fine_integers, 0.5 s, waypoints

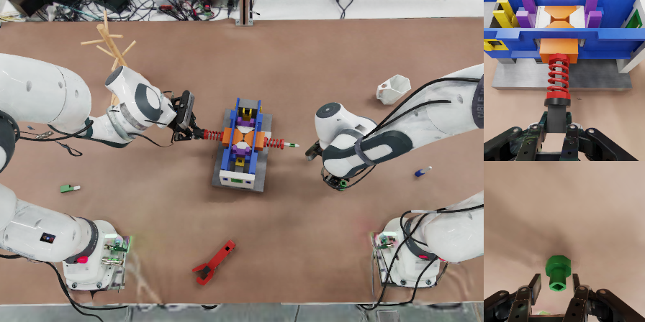R 191 -339 38, -36 -35 -86, 69 -73 0, 43. L 362 186 103, -7 -51 -86, -99 14 0, 24. Camera -86 22 1039, 34 0 -94, -1 -100 0
19060,-33907,3827,26548,10584,-7156,4338,36176,18639,10327,17646,-20347,4914,2404

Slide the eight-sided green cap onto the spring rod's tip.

18948,-34193,3629,26608,10523,-7217,43,36166,18656,10328,17646,-20353,4909,24
